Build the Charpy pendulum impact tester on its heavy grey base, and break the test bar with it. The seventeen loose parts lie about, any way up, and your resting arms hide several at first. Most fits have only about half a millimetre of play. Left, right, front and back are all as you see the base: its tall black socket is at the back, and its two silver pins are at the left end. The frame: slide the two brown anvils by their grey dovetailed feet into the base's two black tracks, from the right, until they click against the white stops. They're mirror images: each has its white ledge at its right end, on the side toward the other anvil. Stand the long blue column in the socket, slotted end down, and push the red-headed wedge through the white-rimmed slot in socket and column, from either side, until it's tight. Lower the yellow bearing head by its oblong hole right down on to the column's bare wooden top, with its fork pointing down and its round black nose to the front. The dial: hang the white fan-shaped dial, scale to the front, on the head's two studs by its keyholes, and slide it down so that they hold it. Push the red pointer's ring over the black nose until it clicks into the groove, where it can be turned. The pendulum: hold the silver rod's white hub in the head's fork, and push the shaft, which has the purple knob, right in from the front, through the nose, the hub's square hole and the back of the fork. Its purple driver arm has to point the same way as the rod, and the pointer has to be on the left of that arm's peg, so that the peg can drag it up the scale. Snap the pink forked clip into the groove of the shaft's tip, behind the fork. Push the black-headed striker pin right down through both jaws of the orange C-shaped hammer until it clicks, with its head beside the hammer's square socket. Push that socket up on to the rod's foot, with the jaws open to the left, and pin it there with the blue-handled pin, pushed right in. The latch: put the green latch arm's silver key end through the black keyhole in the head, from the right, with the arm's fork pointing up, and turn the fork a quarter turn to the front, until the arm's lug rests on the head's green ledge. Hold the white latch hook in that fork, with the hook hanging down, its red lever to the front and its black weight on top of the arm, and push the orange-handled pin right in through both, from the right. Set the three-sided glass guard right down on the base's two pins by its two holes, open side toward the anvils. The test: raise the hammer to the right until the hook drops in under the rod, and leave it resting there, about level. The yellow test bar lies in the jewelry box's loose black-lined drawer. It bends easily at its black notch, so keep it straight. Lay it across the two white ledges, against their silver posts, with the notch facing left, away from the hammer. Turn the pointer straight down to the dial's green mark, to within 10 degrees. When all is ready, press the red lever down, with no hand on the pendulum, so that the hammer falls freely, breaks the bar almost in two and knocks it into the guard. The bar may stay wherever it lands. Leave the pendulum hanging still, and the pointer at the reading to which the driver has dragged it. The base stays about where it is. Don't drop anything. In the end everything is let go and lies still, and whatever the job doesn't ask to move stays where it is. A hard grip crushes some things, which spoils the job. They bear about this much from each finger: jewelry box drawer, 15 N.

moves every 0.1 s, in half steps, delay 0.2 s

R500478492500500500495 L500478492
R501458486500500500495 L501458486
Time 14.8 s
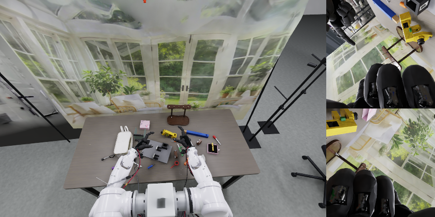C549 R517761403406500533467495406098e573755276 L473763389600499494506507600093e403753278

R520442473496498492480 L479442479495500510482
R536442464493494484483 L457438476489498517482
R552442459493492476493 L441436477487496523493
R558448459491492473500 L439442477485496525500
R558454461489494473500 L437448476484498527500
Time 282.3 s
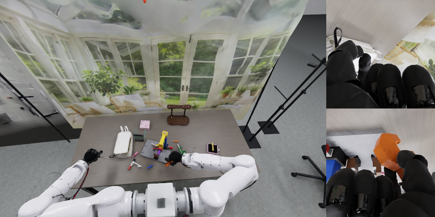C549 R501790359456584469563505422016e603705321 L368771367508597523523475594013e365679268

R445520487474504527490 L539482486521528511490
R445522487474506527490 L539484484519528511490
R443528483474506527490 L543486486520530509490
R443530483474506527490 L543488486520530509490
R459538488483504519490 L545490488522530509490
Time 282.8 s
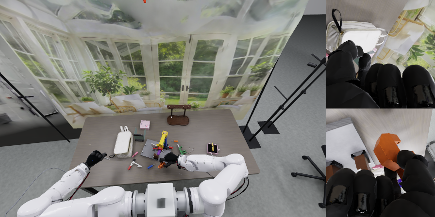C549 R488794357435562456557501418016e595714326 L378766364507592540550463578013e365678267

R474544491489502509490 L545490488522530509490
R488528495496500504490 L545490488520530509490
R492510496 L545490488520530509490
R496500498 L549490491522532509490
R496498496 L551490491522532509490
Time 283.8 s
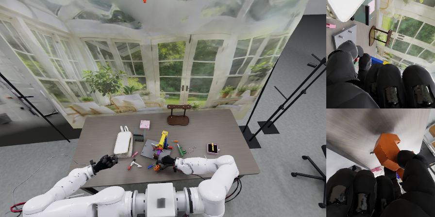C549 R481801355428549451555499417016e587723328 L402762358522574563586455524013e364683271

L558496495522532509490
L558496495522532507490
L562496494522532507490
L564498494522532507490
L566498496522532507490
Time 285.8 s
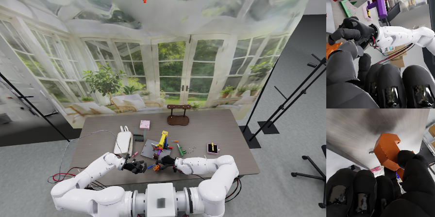C549 R481801355428549451555499417016e587723328 L459771351564549558570492429013e368710293

L542508498510514503490
L538514496508514504490
L538510496508514504490
L530510498508512504490
L520506499506508502490
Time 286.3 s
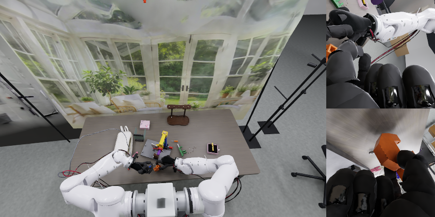C549 R481801355428549451555499417016e587723328 L470774350571547553559501420013e373717299

L510510499
L502514498
L502516498
L502516498500502502490
L502516498
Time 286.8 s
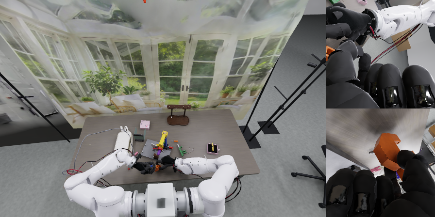C549 R481801355428549451555499417016e587723328 L474776350572546551556505417013e375719302

L502516498
L500512498
L500506500
hold
hold
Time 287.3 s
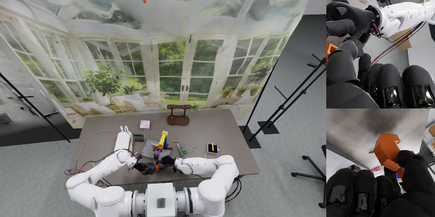C549 R481801355428549451555499417016e587724328 L475779350572547551555505417013e376721303

hold
R502504500
R502508500
R502510500
R502510500500502500490
R502508500
R502506500
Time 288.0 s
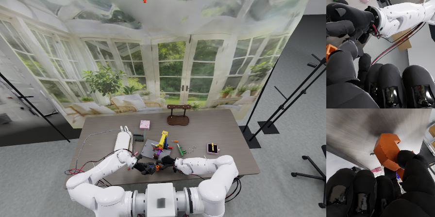C549 R481802355428549451555499417016e587724328 L475780350572547551555505417013e376721303

R502504500
R502504500
R502506500
R502506500
R500504498
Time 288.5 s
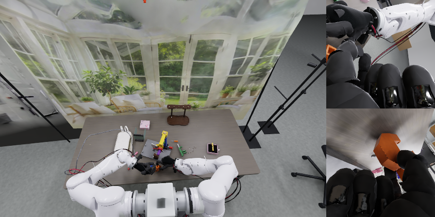C549 R481803355427549452555499416016e586725328 L475780350572547551555505417013e376721303

R500504498
R502506498
R502508500
R500500500
hold
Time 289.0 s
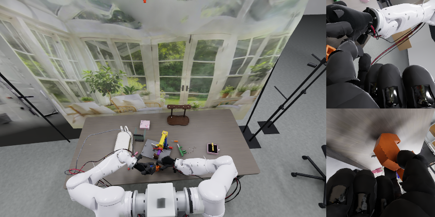C549 R481804355427549452555500416016e586725328 L475780350572547551555505417013e376721303

hold
R502500502
R502500504
L500504500
L498508500
L498510500500500498490
L500510500
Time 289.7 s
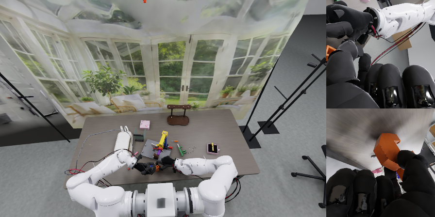C549 R480803355427549452555499416016e586725328 L474780350572547551555505417013e376721303

L500510500
L500510500498500498490
L500510500
L500510500
L500510500
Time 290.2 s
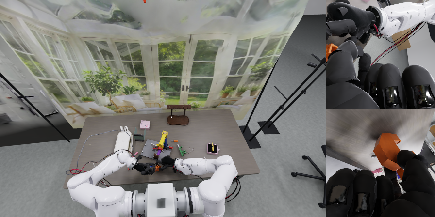C549 R481804355427549452555499416016e586725328 L474782350573546550555505416013e377722303

L498510500
L500508498
L500506498
L502504498
L502504500
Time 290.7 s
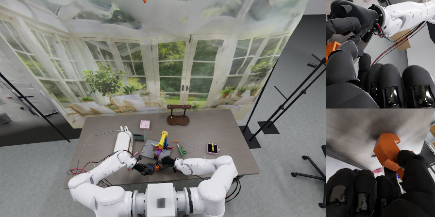C549 R481804355427549452555499416016e586725328 L473785350573546550555504416013e378723304

L502504500
hold
L500504500
L502504500
L502506500
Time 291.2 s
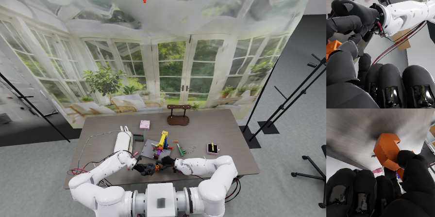C549 R481804355427549452555499416016e586725328 L473785350573546550555504416013e378723304

L502506500
L502508500
L502508500
L502508500
L500508500
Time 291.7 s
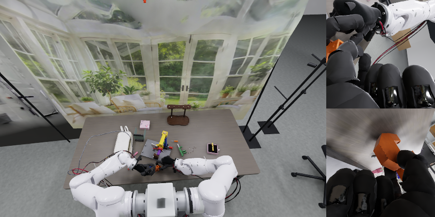C549 R481804355427549452555499416016e586725328 L473787350573546550555504416013e378724304

L502506500
L502506500
L502504500
L500504500
L500504498
